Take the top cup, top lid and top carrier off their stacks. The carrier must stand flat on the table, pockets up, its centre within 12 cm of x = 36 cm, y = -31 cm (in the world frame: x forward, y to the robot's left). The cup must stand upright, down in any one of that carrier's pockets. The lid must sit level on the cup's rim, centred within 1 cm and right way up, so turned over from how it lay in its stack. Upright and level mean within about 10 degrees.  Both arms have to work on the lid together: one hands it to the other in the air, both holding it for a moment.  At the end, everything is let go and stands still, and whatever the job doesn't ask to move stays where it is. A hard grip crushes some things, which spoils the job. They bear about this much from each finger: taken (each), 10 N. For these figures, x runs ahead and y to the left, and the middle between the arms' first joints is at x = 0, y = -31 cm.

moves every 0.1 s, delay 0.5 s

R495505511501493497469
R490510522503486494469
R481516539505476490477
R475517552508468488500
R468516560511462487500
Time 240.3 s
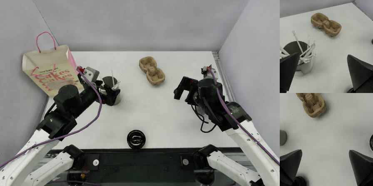C559 R554656343488555583595529495095 L470643344554516583584484448095

R465512562514458487500
R464507561516455487500
R464501562518455488500
R463495566520454489500
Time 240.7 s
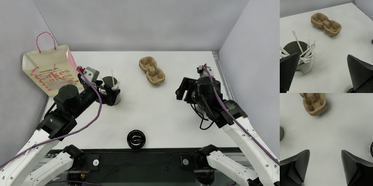C559 R553660347482557580597524505064 L470643344554516583584484448095

R463491568521454490500
R464491567521454490500
R466495564520455489500
R467500561518455489500
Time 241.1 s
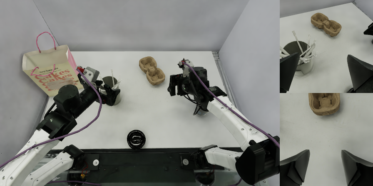C559 R546675363464563569592511538064 L470643344554516583584484448095

R469506555515455488500
R471511551512456487500
R473515546510457486500
R480512531507464489500
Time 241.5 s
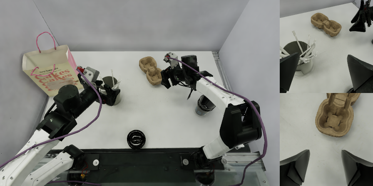C559 R537680382446563556570497571064 L470643344554516583584484448095

R485510516504471492500
R491506498500479495500
R492499494499485498500
R494495493499490500500
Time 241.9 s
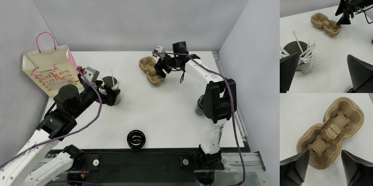C559 R528684404435564541536479591064 L470643344554516583584484448095

R494495493499493502500
R495496493498495503500
R494496495499496503500
R494495495499497503500
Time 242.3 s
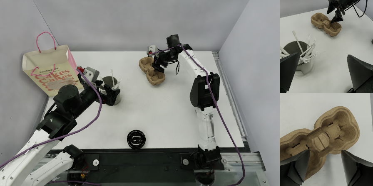C559 R525689413433569528510471595064 L470643344554516583584484448095

R494495496499497504500
R495495497499497503500
R496495499500498503500
R497497500
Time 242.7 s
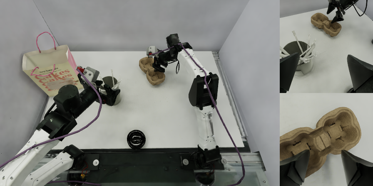C559 R525689412433570525505471596064 L470643344554516583584484448095

hold
hold
hold
hold
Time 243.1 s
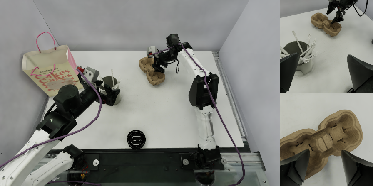C559 R524688411431569523503472596064 L470643344554516583584484448095

R494510503498500499500
R488517504497499498500
R487519505497499498500
R489522502496499498500
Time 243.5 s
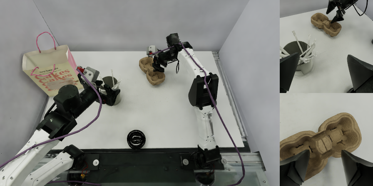C559 R523688411430568522503472596064 L470643344554516583584484448095

R492519497496499497500
R494512499497500498500
R496509501
R498505501
R498506500
R498507500499500498500
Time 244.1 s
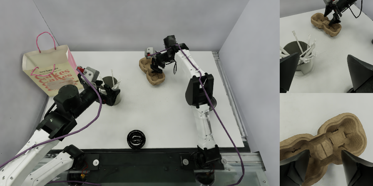C559 R521695413430569519501475597064 L470643344554516583584484448095

R498510500
R498512500
R498511500499500498500
R498507500
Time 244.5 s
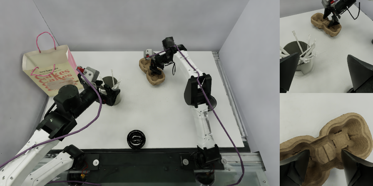C559 R520697413431570517501477597064 L470643344554516583584484448095

R498507500
R498506500
R498506500
R498506500
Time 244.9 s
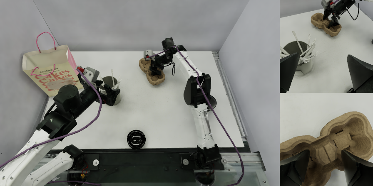C559 R520699413431570517501478597064 L470643344554516583584484448095

R498506500
R498506500
R499505501
R501503501
R502501502
R503499502
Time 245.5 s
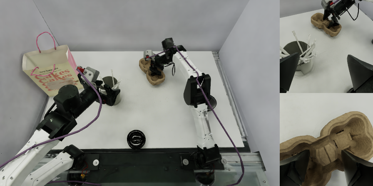C559 R520699413431570516501478598064 L470643344554516583584484448095

R502499501
R502499501
hold
hold
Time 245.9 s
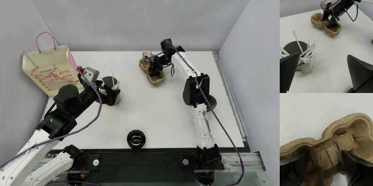C559 R519701412431571515500479598064 L470643344554516583584484448095

hold
hold
hold
R500499500500500500495
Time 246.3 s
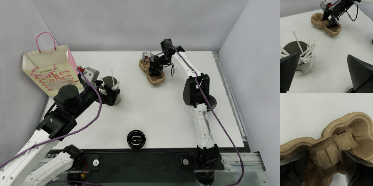C559 R519701413432571516500478598064 L470643344554516583584484448095

R500499500500500500495
R500499500500500500495
R500499500500500500495
R500499500500500500495
R500498500500500500495
R500498500500500500495
R500499500500500500495
R500499500500500500495
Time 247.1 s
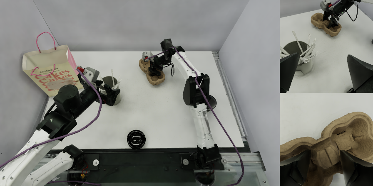C559 R519701413432571516500478598058 L470643344554516583584484448095

R500499500500500500495
R500499500500500500495
R500499500500500500508
hold
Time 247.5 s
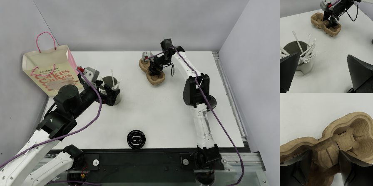C559 R519701413432571516500478598052 L470643344554516583584484448095

hold
hold
hold
R500487498502500501500
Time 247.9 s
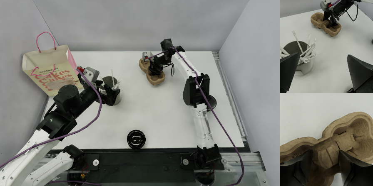C559 R519701413432571516500478598051 L470643344554516583584484448095

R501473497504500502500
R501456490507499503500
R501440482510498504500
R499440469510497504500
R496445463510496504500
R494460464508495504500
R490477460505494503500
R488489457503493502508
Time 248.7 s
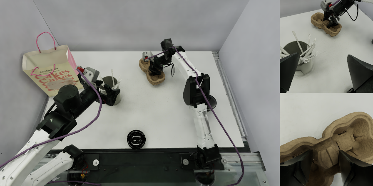C559 R520700411432572516500479598051 L470643344554516583584484448095

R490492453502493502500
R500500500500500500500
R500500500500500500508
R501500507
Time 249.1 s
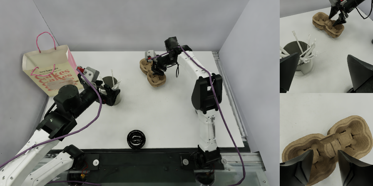C559 R521687401431570518499474596050 L470643344554516583584484448095

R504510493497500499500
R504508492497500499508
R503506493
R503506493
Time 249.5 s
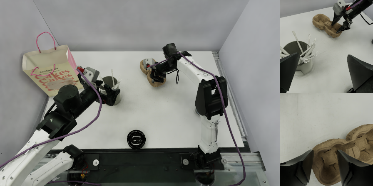C559 R519688391431571513494476597048 L470643344554516583584484448095

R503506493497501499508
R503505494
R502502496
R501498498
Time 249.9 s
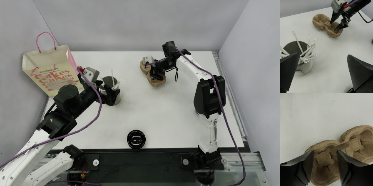C559 R519688393431571514494475597046 L470643344554516583584484448095

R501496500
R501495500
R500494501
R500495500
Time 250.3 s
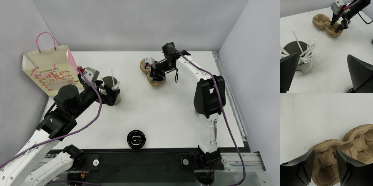C559 R519691392432572512494477597043 L470643344554516583584484448095

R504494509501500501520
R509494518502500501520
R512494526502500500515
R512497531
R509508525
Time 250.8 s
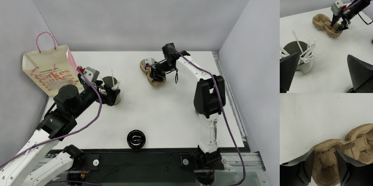C559 R520691391432572512494478597043 L470643344554516583584484448095

R506517515497498499500
R504516511497498500500
R503511510
R502508513
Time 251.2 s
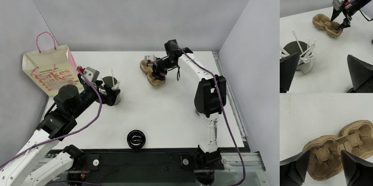C559 R522686396432571516496475597063 L470643344554516583584484448095

R502507513
R500509511
R500511509498497501500
R500511508498497501500
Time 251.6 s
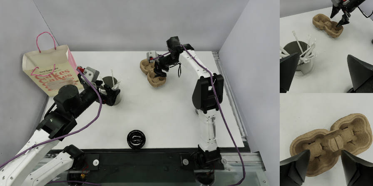C559 R525688400433572516496476597063 L470643344554516583584484448095

R499510507499497501500
R499511504499498501500
R498510502
R497510503
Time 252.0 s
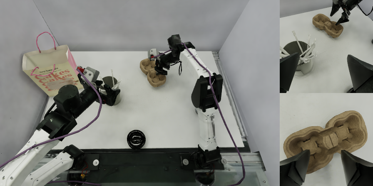C559 R527687404433573517497475597063 L470643344554516583584484448095

R497510503499498501500
R497510503499497501500
R497509503
R497507502
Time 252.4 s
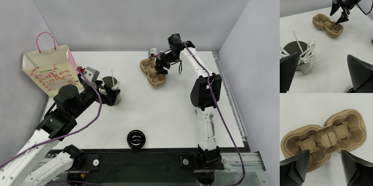C559 R527687405433573516496475597063 L470643344554516583584484448095

R498502500
R499496500
R499494500
R500495501
hold
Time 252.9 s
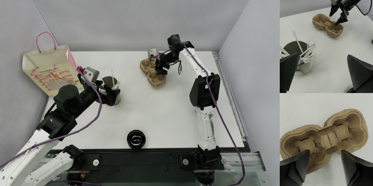C559 R527690406434573515495476597063 L470643344554516583584484448095

hold
hold
hold
R493504505499501500500
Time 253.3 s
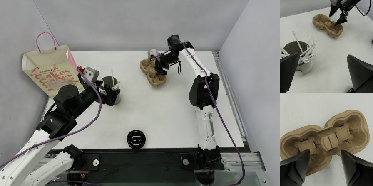C559 R526690406433573513494476597063 L470643344554516583584484448095

R487508509
R485511510
R488521505495502499500
R489525499494502498500
R490522498495501498500
R491518498496501498500
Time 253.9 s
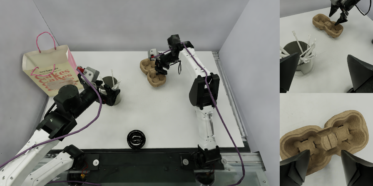C559 R526689407432572514494475597063 L470643344554516583584484448095

R493517499497501498500
R494517499497502498500
R494517499497502498500
R494515499498502498500
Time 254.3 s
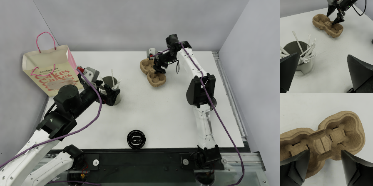C559 R524692410432572514495476597063 L470643344554516583584484448095

R494517499498501498500
R495519498497501498500
R495519498497501497500
R495518498497501497500
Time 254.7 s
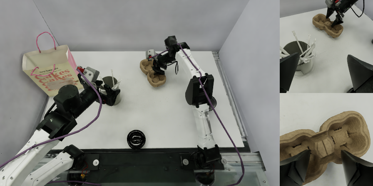C559 R524695410432572513495478597063 L470643344554516583584484448095

R495518498497501498500
R495515498498501498500
R496512498498501498500
R496512498498501498500
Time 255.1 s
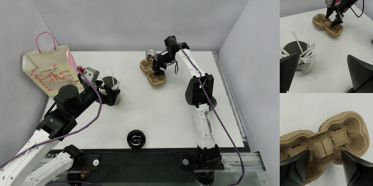C559 R523695410432572514495477597063 L470643344554516583584484448095

R498509498498501498500
R501508499
R503506500
R503504501
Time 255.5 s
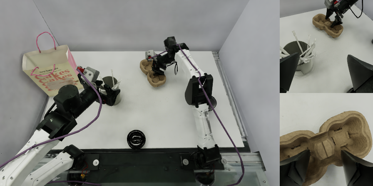C559 R523697410432572513495478597063 L470643344554516583584484448095

R502501501
R502499501
R501497501
R501496501
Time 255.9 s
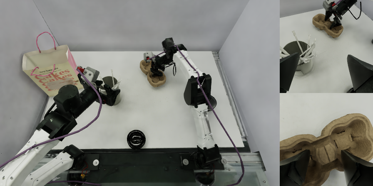C559 R522699409433573512495480598063 L470643344554516583584484448095

R501496501
R500497500
R500497500
R499497500
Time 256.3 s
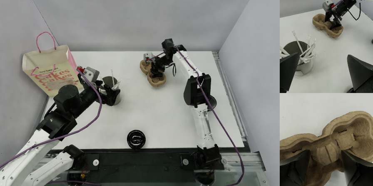C559 R522700409434574511495481598063 L470643344554516583584484448095

R500497500
R500497500
R500497500
R499497500
R499497500
R499497500
R500497500
R500497500501500500495
R500497500501500500495
R499497500501500500495
R500497500501500500495
R500497500501500500495
R501497501501500500495
R500497500501500500495
R500496501501500500495
R500496500501500500495
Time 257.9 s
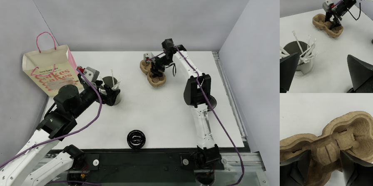C559 R522700409434574511495481598058 L470643344554516583584484448095

R501495501501500500495
R500495501501500500495
R500496500501500500495
R500496501501500500508
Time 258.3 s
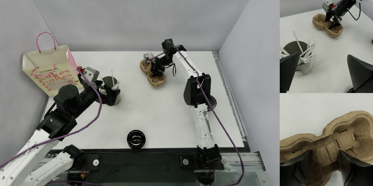C559 R522701409434574511495481598051 L470643344554516583584484448095

R500496501
R500498501
hold
hold
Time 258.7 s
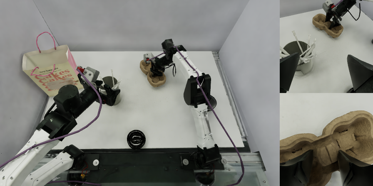C559 R522701409434574511495481598049 L470643344554516583584484448095

R501491499501500500500
R502482498502500501500
R502469496504500502500
R503458493505500502500
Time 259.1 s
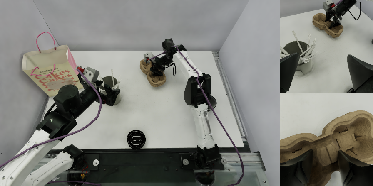C559 R522700409434574512495480598049 L470643344554516583584484448095

R502454490505500503500
R503457488504500503500
R503471488
R503482489499500501500
R503497492496500501500
R502502495496500501500
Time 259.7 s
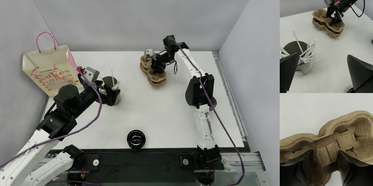C559 R522690409433572516496474596049 L470643344554516583584484448095

R501502496497500501500
R501501498
hold
hold
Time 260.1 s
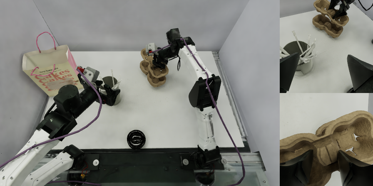C559 R522678407431570521496468595049 L470643344554516583584484448095

hold
hold
hold
hold
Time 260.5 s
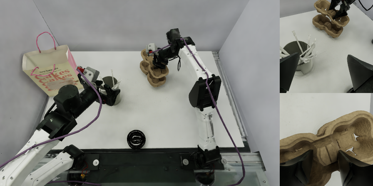C559 R523678406432570520496469595049 L470644344554516583584484448095

R498501499
R498503499
R499503500
R499503500
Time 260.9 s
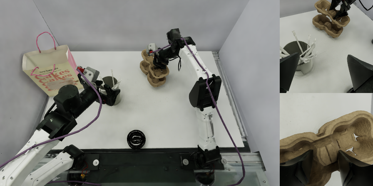C559 R523678406432570520496470595049 L470644344554516583584484448095

R499503500
R498503491499499500500
R497504481499498499500
R494504467498496499500
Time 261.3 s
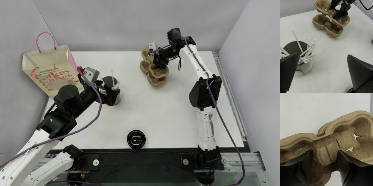C559 R523677406431569519496470595049 L470644344554516583584484448095

R492497459500495499500
R489489463504494500500
R485490462505493501500
R485496462505493500500
R487503460503493500500
R488508458502493499500
